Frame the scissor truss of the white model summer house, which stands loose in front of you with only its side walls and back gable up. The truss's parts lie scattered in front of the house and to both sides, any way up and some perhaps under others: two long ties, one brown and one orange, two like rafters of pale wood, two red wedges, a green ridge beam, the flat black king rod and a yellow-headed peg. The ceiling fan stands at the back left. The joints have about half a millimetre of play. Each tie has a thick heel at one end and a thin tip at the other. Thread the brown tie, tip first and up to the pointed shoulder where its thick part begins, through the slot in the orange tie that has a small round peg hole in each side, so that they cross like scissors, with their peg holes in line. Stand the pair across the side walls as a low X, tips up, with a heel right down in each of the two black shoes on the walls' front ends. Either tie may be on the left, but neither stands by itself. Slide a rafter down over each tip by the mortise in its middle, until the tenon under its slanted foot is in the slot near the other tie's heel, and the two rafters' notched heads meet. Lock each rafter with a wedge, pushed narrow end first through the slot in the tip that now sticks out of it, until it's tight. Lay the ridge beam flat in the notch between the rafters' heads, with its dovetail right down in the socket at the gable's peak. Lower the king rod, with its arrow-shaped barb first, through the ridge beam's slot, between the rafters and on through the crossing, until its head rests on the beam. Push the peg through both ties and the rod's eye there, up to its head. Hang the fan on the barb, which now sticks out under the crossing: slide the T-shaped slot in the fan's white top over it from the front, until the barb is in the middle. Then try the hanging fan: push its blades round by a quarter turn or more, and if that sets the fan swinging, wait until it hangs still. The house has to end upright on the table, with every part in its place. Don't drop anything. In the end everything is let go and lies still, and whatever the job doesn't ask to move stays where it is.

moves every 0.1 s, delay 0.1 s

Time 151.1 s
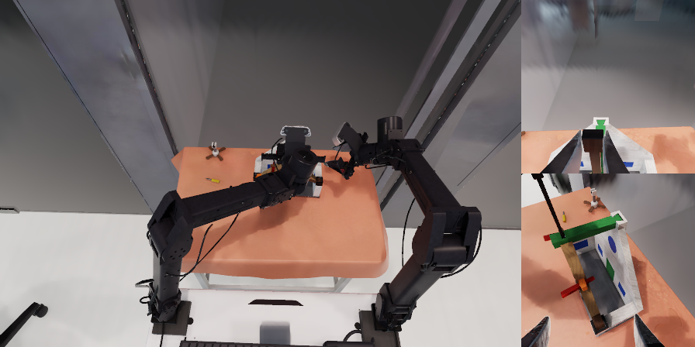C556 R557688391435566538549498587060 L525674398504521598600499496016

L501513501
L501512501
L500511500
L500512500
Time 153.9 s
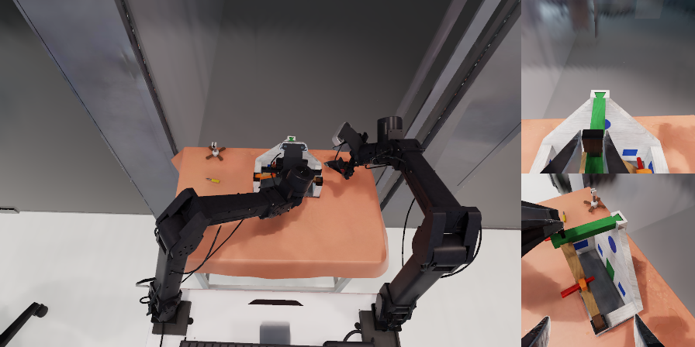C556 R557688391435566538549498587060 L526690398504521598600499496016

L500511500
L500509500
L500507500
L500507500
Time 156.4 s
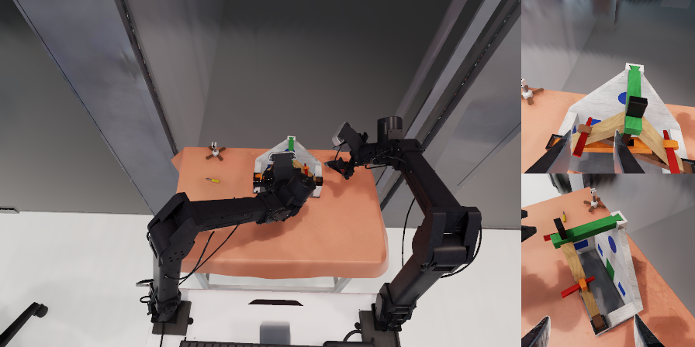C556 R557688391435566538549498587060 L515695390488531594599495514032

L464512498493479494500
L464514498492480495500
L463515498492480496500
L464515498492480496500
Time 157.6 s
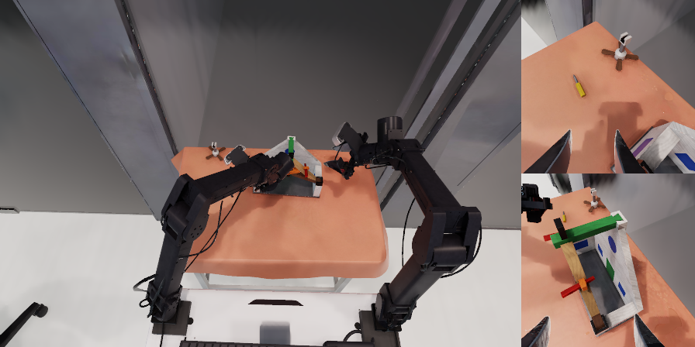C556 R557688391435566538549498587060 L482714397445561557565489575033

L478524509494488498500
L478525510493487497500
L479524508493488498500
L478524507493488498500
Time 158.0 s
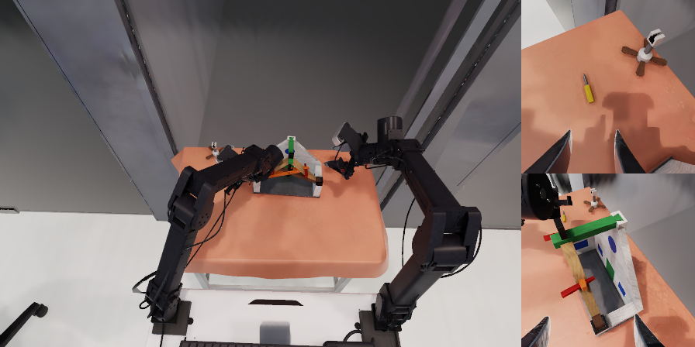C556 R557688391435566538549498587060 L474724403440568543552492585033

L479523508494489498500
L480522507494489498500
L486514502495493500500
L490511500496494500500
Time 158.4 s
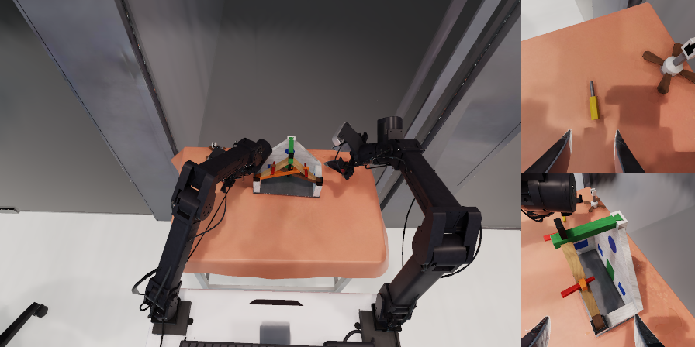C556 R557688391435566538549498587060 L467732407438573530539495592033

L491511501496495500500
L488512501495494500500
L488510500495495501500
L491508499496496501500
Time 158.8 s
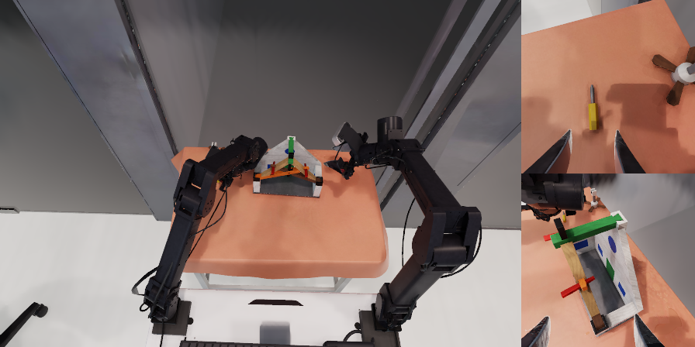C556 R557688391435566538549498587060 L464735409438575524532497595033

L493507498497497501500
L492507498497496501500
L492507499497496501500
L492507498496497501500
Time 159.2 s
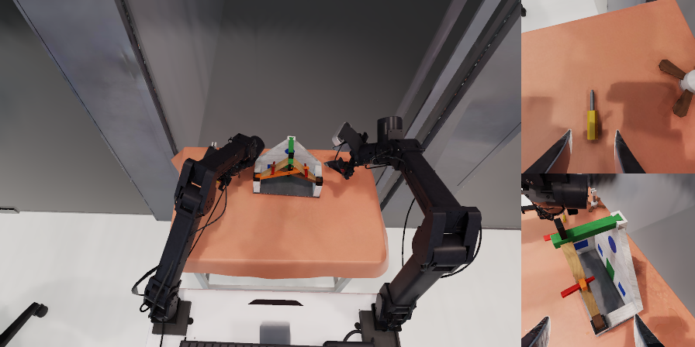C556 R557688391435566538549498587060 L462738410438576520528498596033

L494505497497498501500
L496503496497499501500
L498502496
L497501496
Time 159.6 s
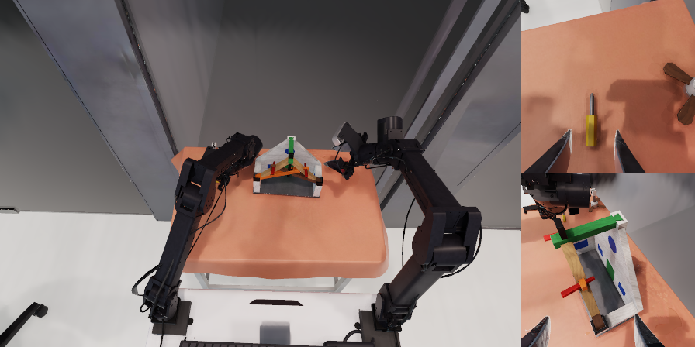C556 R557688391435566538549498587060 L461739411439577518526499596033

L497501496498499502500
L497501496498499502500
L497501497
L498500498
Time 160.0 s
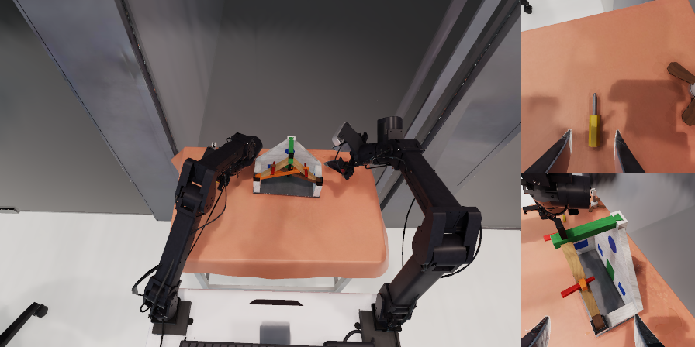C556 R557688391435566538549498587060 L460739410438577516526500597033

hold
hold
hold
hold
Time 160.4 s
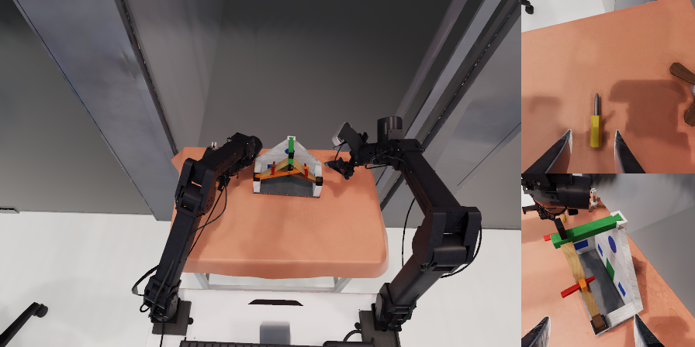C556 R557688391435566538549498587060 L460739410438577516526501597033

L499506500
L500512500500500501500
L501512501
L501510502501499501500
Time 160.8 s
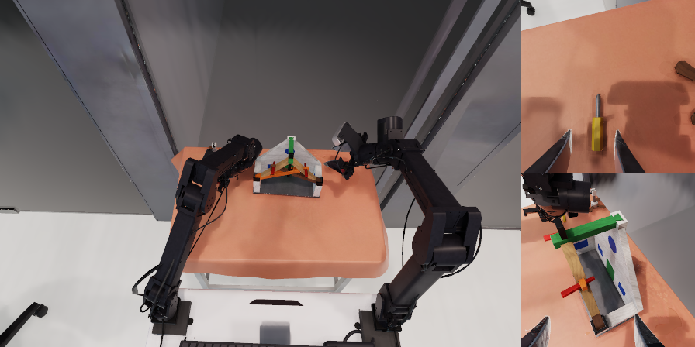C556 R557688391435566538549498587060 L460742409437576515526502597033

L502508502
L502508502
L502504502
L501505502
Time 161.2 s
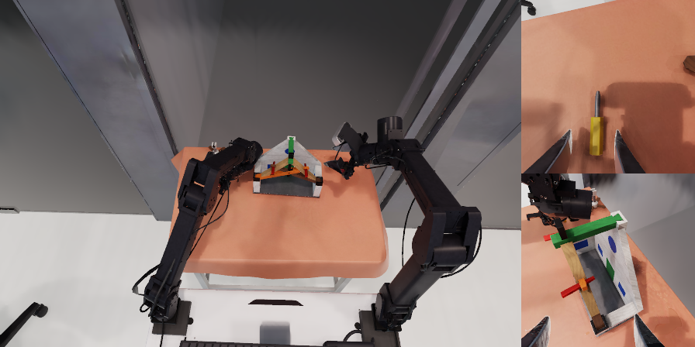C556 R557688391435566538549498587060 L460745409436575515525502597033

L501507501
L501507501
L501504501
L501502502
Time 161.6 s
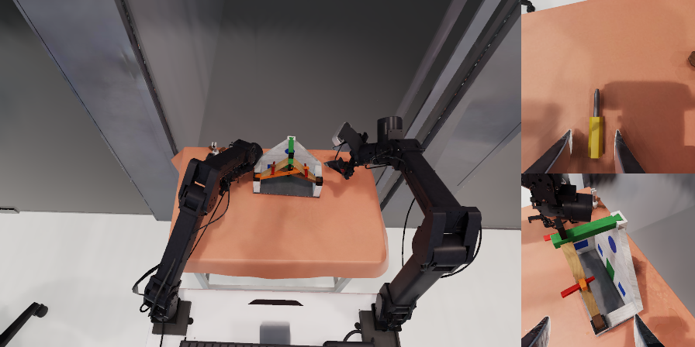C556 R557688391435566538549498587060 L460747409436575515525502597033

L501501501501500500467
L501501501500500500467
L502501501500500499482
L502501500500500499490
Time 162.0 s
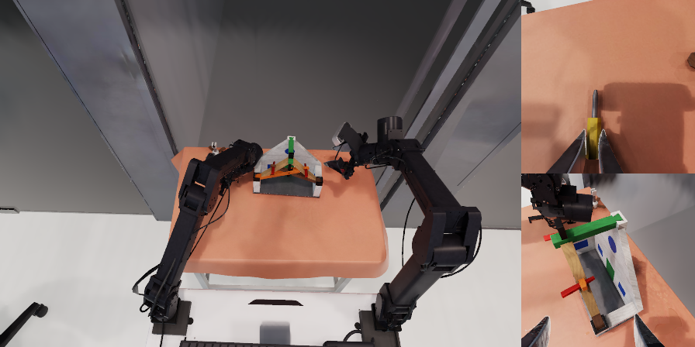C556 R557688391435566538549498587060 L460747410435575515525501597010

L502501500500500499490
L502501500500500499490
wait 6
R502507499505496496500 L501487499500502500490
R504515497511491492500 L502474498
R506519497515488490500 L504466495500508501490
R508518499518488489500 L504464493501512502490
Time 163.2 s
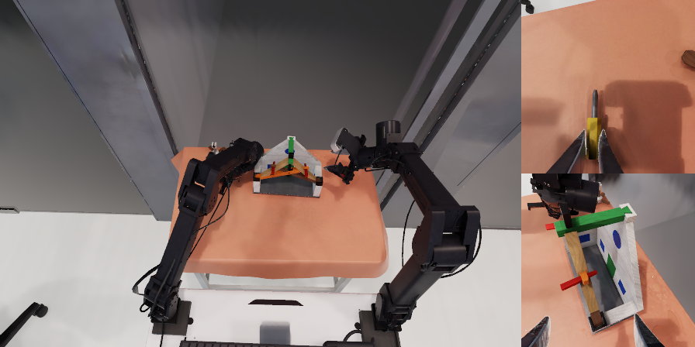C556 R558693390435567537542490590060 L461743409437576516527501596010

R509516499518488489500 L508468491501517502490
R509516499518488489500 L510470491501520503490
R509516499518488489500 L511471491502521503490
R508517499518488489500 L510471492502521503490
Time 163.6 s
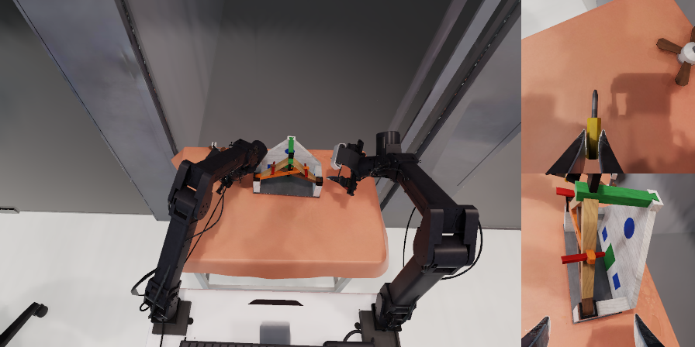C556 R560700388437567540524468592060 L466733403443577529547502588010

R508517499518488489500 L510471492503521503490
R508517499518488489500 L510471492503521503490
R509517499518489489500 L513472491502521503490
R509517499518489489500 L516474490502521503490
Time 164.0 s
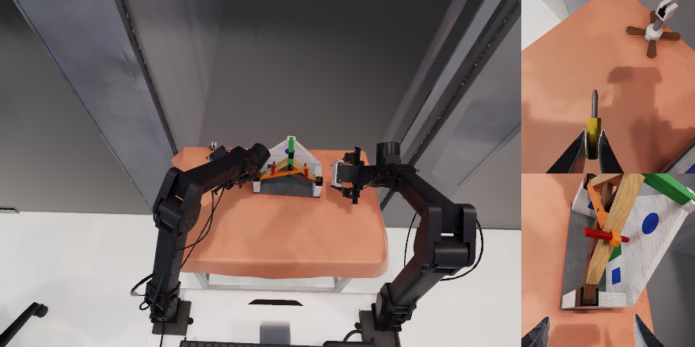C556 R563708387438566543505448585060 L472724398452576544569501572010

R508516500517489489500 L524481489502521502490
R508515500516489490500 L530486489502520501490
R506512501511492492500 L523490494501513501490
R504506501506496496500 L523492495501511501490
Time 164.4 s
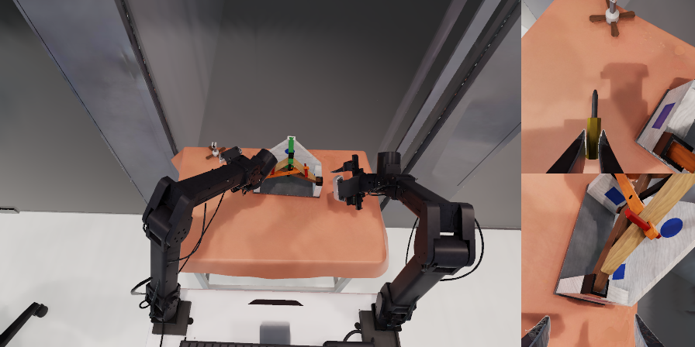C556 R565714386440564547486433573060 L482719393465576555585501552010

R502501501503499498500 L527493494502512502490
L531493492502513501490
L532493492502513500490
L532493493502513501490
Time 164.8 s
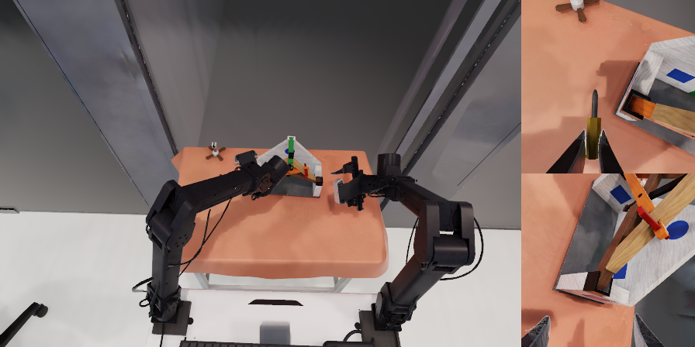C556 R565715386440564548483431570060 L493718388474576560593502537010

L531492494503513500490
L532494494503513500490
L533495493502514501490
L532495493502513501490
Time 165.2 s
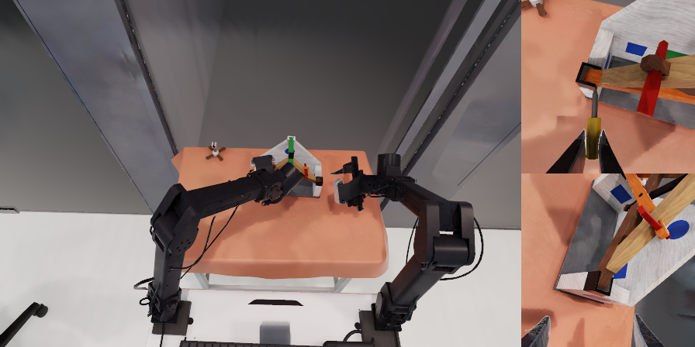C556 R565715386440564548483431570060 L506717384486576564598501520010

L528494496502511501490
L523494499502509500490
L519495500502508500490
L516495501502507500490
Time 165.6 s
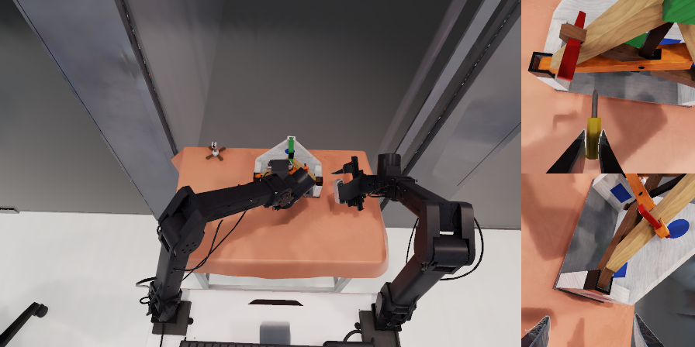C556 R566715386440564548483431570060 L517716380496576565600501505010

L512495502502505500490
L509495505503503500490
L507495508503502500490
L506495510502502500490
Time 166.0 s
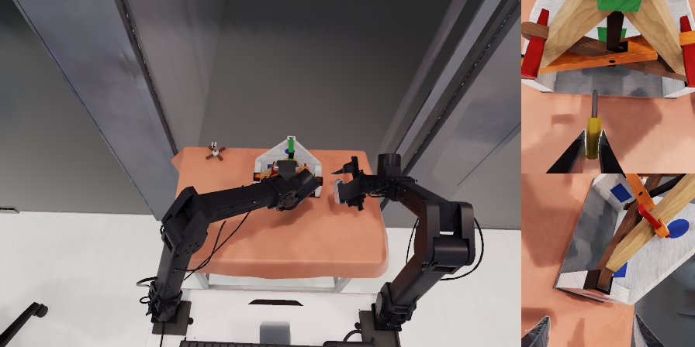C556 R566715386440564548483431570060 L522716380500576565600501498010

L505495510
L504495510502501500490
L504496509502502501490
L502496507
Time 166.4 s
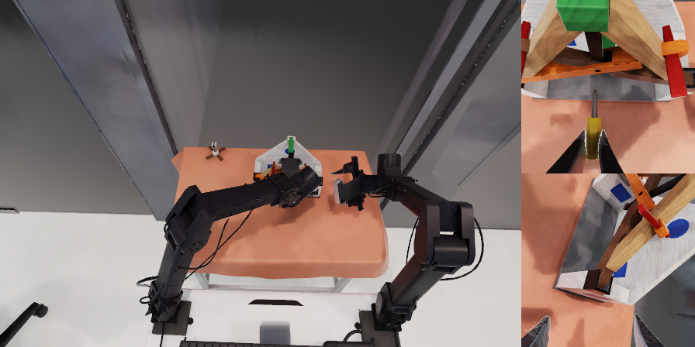C556 R566715386440564548483431570060 L524716381502576565600501495010

L499496505
L499496505
L499496505
L498495505
L499495505
L499496504
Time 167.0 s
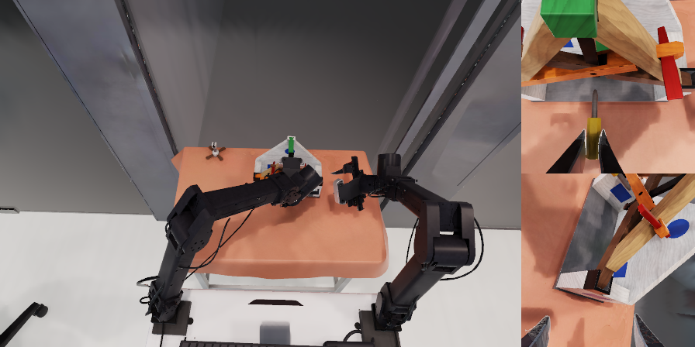C556 R566715386440564548483431570060 L525716382503576565600502494010

L499497503
L498498502
L499498502
L499499501
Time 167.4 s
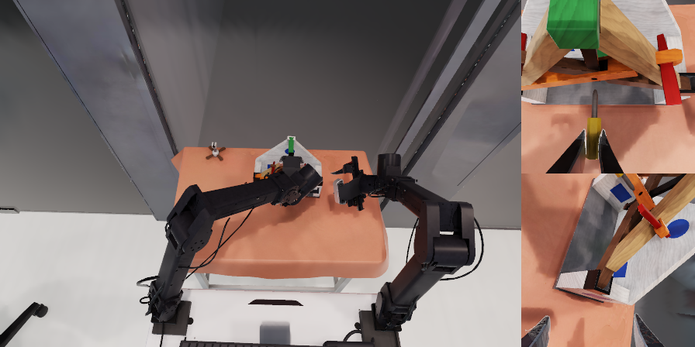C556 R566715386440564548483431570060 L525715383503575566600502494010

hold
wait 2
L500499501502500499490
L500499503503501499490
L500498504
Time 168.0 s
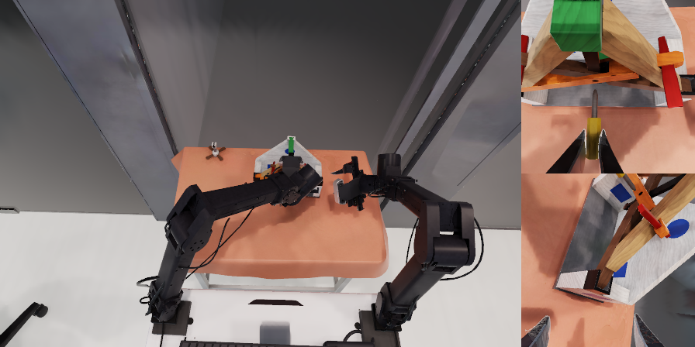C556 R566715386440564548483431570060 L524715383503574567600502494010

L500498504
L500499504
L501499503
L501499502
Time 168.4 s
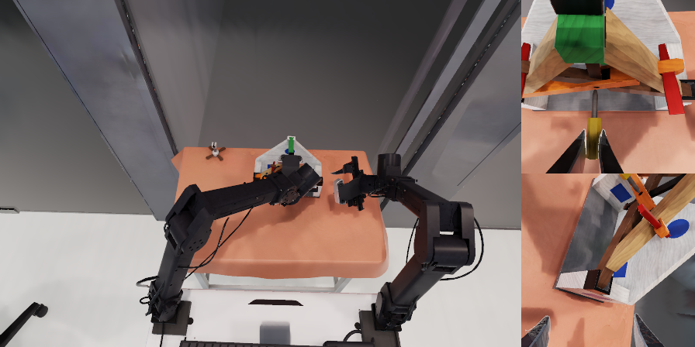C556 R566715386440564548483431570060 L524715385503573568600501494010

hold
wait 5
L502501500
L502501500500501499490
hold
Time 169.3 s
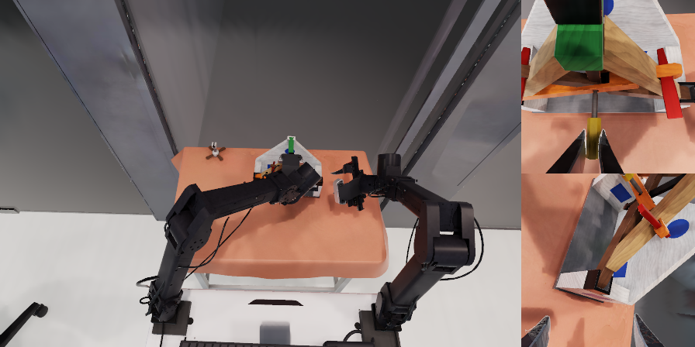C556 R566715386440564548483431570060 L525715385504573568600501494010

hold
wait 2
L500500500
L499499501499501499490
L499498503
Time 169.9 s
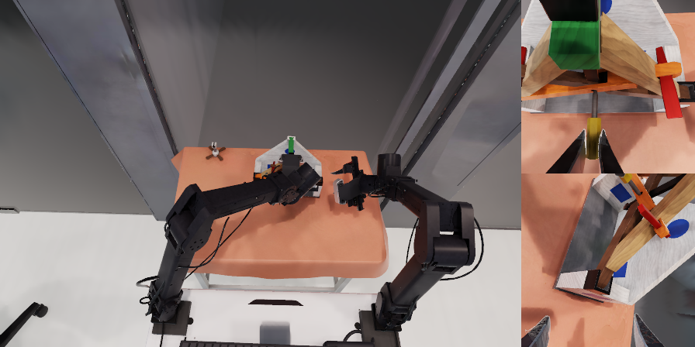C556 R566715386440564548483431570060 L525715385504573568600501493010

L500499504
L501498504501500499490
L501498506
L501499506
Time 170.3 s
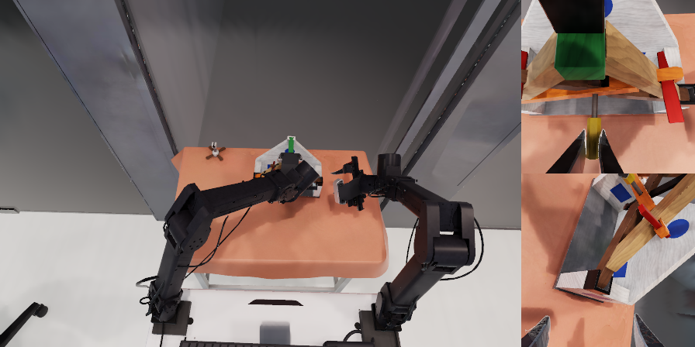C556 R566715386440564548483431570060 L525715386506574568600499492010

L501499507
L501499507
L501499507
L501499507
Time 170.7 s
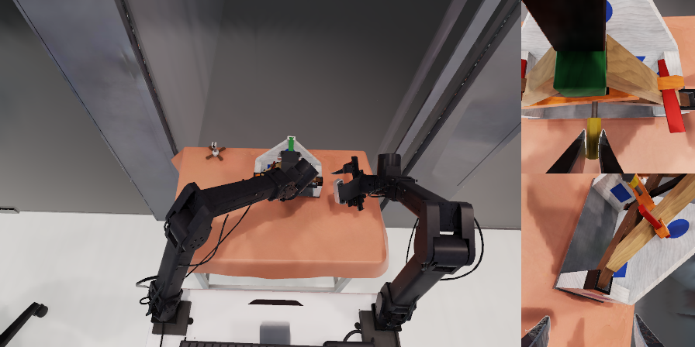C556 R566715386440564548483431570060 L525715388506574567600499492010

L501499507
L501499507
L501499507
L501499506
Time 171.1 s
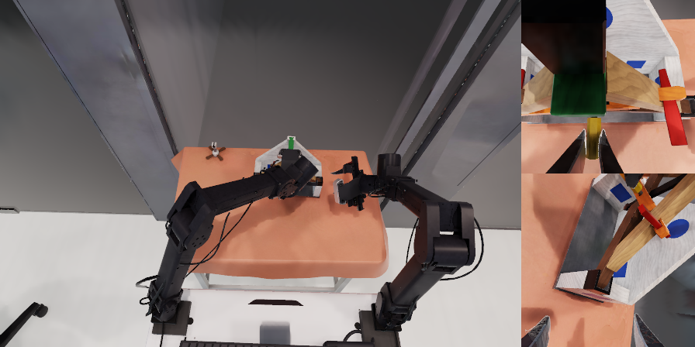C556 R566715386440564548483431570060 L525715390506574568600499492010

L501499505
L500499504501499500490
L500499503
L500499503
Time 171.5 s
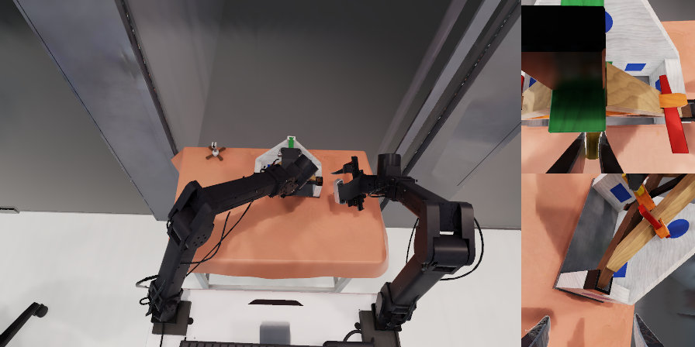C556 R566715386440564548483431570060 L525715391506574568600499492010

L500498503
L500498503
L500499502
L500499502
L500499502
L500499502
L500498502
L500499502
L500499502
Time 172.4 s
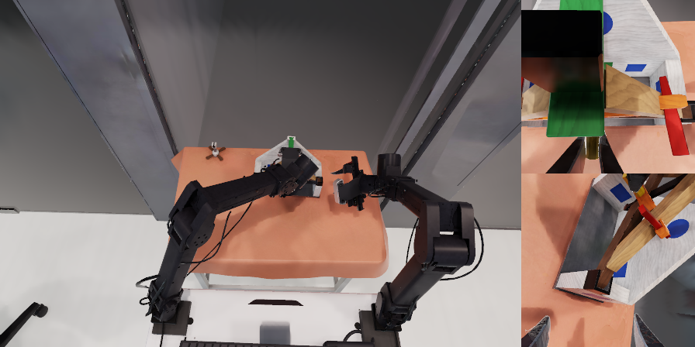C556 R566715386440564548483431570060 L525715391505573568600500493010

L500499502
L500499501
L501499501
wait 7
L500500500500500500514
L500500500500500500510
L500501499500500501507
L496507493496501503500
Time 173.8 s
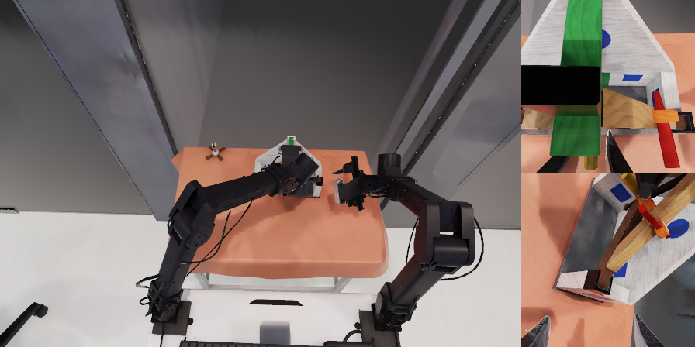C556 R566715386440564548483431570060 L526713393506571571600497494020

L496508492496501503500
L498506494497501502500
L500504495
L500503497
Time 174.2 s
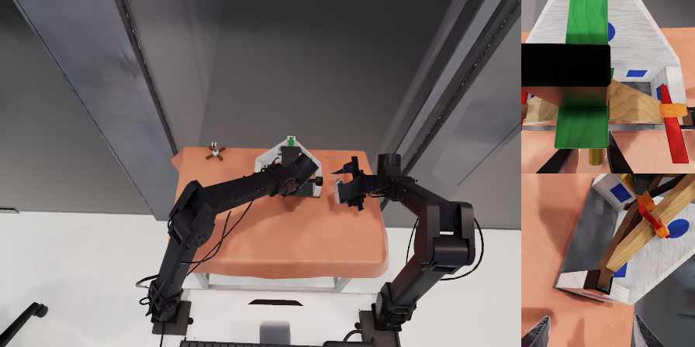C556 R566715386440564548483431570060 L525714392505572569600500494020

L500502498
hold
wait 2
L497492490
L494483480
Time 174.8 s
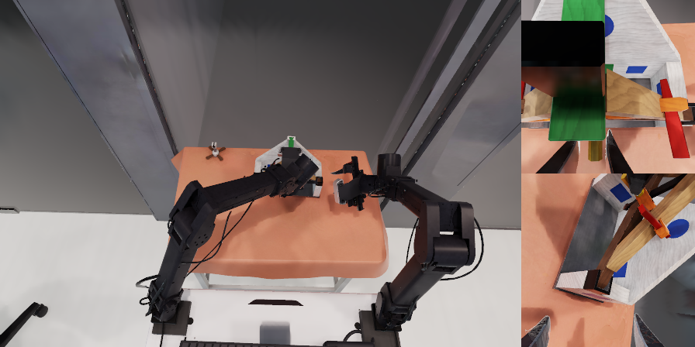C556 R566715386440564548483431570060 L525715391505573568600500493020

L485482478504500499500
L475486482508500499500
L468497497510499500510
L468501510512499499510
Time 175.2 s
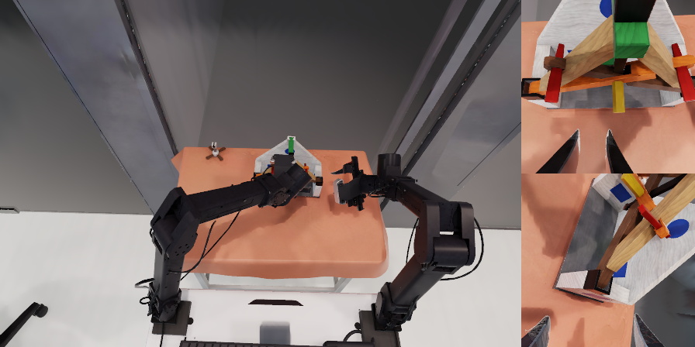C556 R566715386440564548483431570060 L517712382506571570600500492022

L473501514511499498505
L475501519511499498500
L476502523512500498500
L474504525511500499500
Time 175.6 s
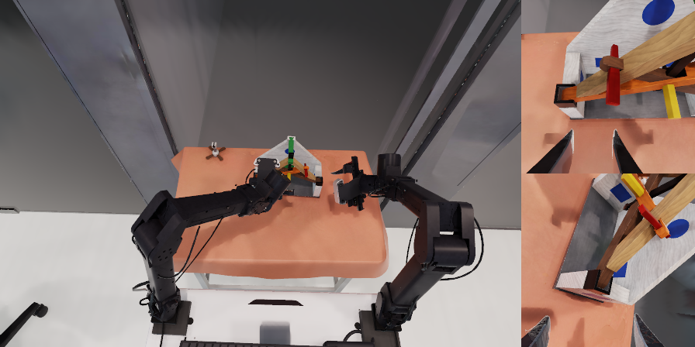C556 R566715386440564548483431570060 L506715387505563577600500493029

L475503524511500498500
L475503524511501498500
L475503524511501498500
L476503524512501498500
